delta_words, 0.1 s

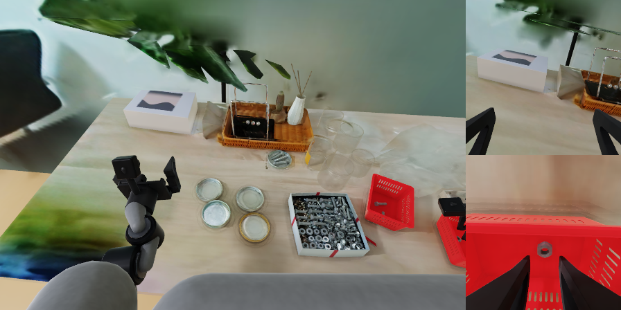R 620 571 274, -1 100 -1, 25 1 97, 26. L -189 428 383, 0 0 100, 99 -15 0, 89. Base. Camera 614, 1 72 69, 100 -1 0

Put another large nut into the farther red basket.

R left 4 up 42 away 3 tipright 1 open 1 L right 0 tipaway 0 close 1 B500500500
